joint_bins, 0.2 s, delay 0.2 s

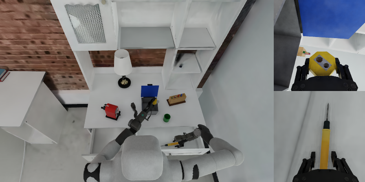R joints 57 73 -105 -81 17 -28 45, 261 -323 -126, -8 56 -82, 97 24 7, 37. L joints -20 6 45 -93 -116 -11 12, 525 -138 148, 78 -63 -4, 13 10 99, 54. Camera -96 25 1195, 57 -2 -82, -2 -100 1

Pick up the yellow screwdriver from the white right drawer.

128 128 128 122 131 138 127 133 128 128 128 128 128 128 128 48
